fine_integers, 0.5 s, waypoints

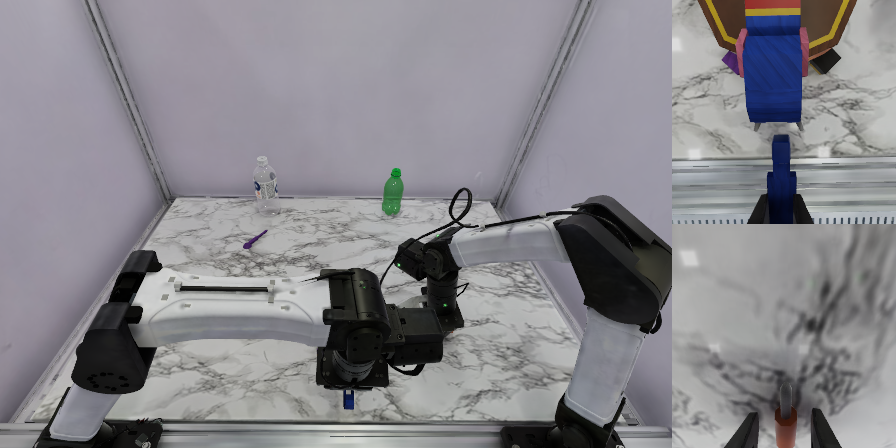R 232 -241 19, -1 -19 -98, 100 1 -1, 27. L 77 -26 127, 24 1 -97, -2 -100 -2, 16. Camera -174 1 659, 77 -1 -64, 0 -100 1
23230,-24076,1885,21119,21370,-2198,2702,7671,-2627,12717,-31026,336,-3786,1589

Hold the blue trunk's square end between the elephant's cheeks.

18845,-28312,9219,23226,23782,1732,2764,7671,-2627,12717,-31013,335,-3807,0
